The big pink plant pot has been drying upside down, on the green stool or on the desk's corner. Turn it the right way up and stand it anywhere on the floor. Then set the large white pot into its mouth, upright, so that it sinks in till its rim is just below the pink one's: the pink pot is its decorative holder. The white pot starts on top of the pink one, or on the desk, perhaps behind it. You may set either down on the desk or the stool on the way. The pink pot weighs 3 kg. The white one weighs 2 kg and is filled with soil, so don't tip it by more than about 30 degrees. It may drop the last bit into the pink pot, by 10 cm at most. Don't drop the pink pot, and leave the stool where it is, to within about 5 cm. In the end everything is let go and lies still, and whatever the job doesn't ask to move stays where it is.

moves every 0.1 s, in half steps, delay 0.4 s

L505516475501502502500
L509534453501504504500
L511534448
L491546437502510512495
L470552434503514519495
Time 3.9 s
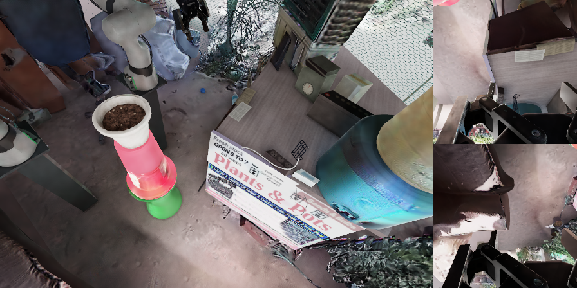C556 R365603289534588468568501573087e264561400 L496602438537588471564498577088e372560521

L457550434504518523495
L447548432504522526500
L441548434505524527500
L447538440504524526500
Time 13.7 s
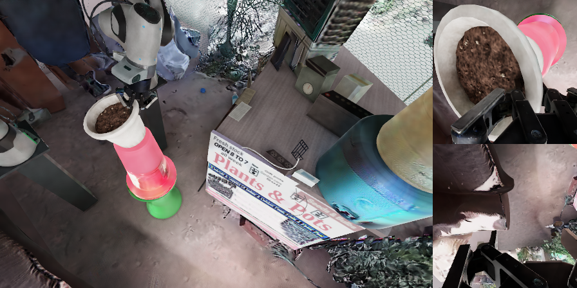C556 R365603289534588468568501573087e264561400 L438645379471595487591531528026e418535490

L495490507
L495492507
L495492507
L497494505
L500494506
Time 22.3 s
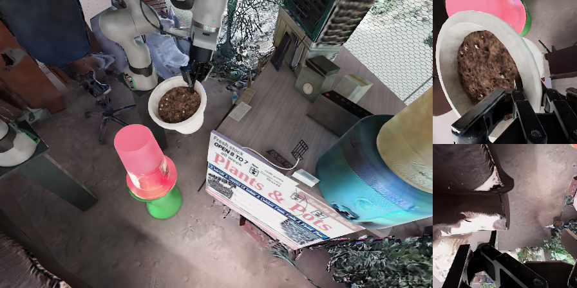C556 R365603289534588468568501573087e264561400 L494624391484596478566527570024e421535488

L592506509510474502490
L585506507510476502490
L588508504508474501490
L588510501507472502490
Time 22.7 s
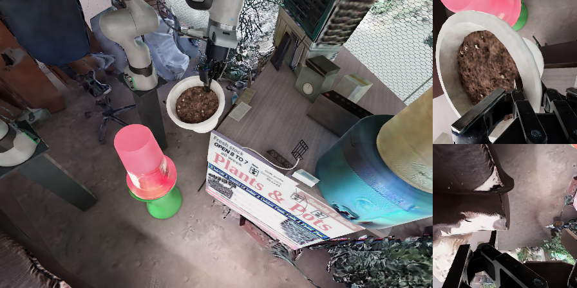C556 R365603289534588468568501573087e264561400 L508624393487596477558526577024e426535483

L581510499505474503490
L584514497505474503490
L588514496505474503490
L583516495505474503490
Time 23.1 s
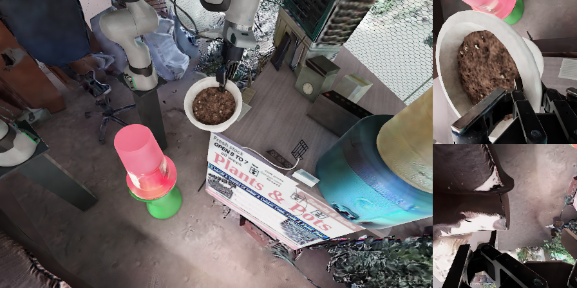C556 R365603289534588468568501573087e264561400 L521624395490597478549524584024e432536477

L587516494504474505490
L590518494504472505490
L583518495504474505490
L587518494505474503490
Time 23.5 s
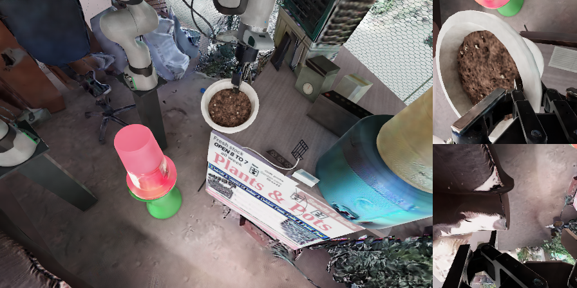C556 R365603289534588468568501573087e264561400 L534625396492597477539524589024e438538471

L590520494505472503490
L583518495505474503490
L588520496505474503490
L592520497505472503490
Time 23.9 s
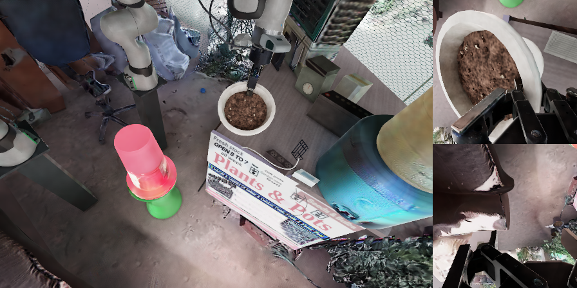C556 R365603289534588468568501573087e264561400 L547627395494597476529525593024e446542465

L577520498504476505490
L570522498504478505490
L560524499504480505490
L537530500504484505490
